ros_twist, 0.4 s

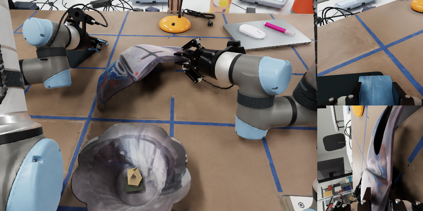R 507 -14 87, 67 66 -34, -33 -15 -93, 22. L 696 304 19, 79 -24 -56, -39 -90 -17, 45. Camera -68 11 481, 68 5 -73, 6 -100 -1

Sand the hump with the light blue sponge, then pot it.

right_twist: {linear: {x: -0.001, y: 0.000, z: -0.001}, angular: {x: 0.00, y: 0.00, z: 0.00}}
right_gripper: {position: 0.000}
left_twist: {linear: {x: -0.052, y: -0.109, z: 0.085}, angular: {x: -0.45, y: 0.49, z: -0.02}}
left_gripper: {position: 0.005}
